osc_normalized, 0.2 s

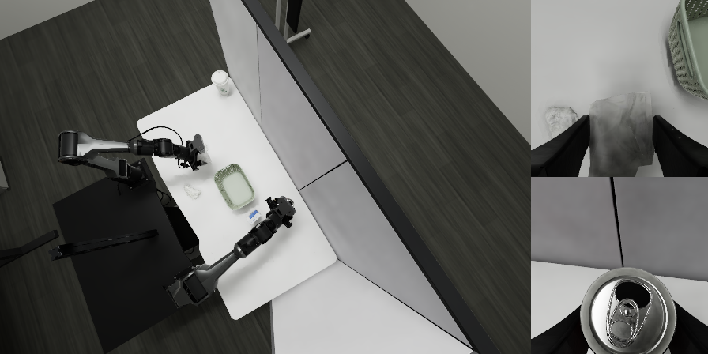R 584 -227 176, 72 10 -69, 14 -99 0, 54. L 356 174 121, 36 -10 -93, -23 -97 1, 55. Camera 490 -203 992, 9 16 -98, 86 -51 0

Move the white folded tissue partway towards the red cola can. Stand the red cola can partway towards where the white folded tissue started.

[0.004, 0.143, -0.010, 0.004, 0.003, 0.060, 0.01, -0.125, -0.116, 0.025, -0.001, -0.006, 0.023, -0.01]
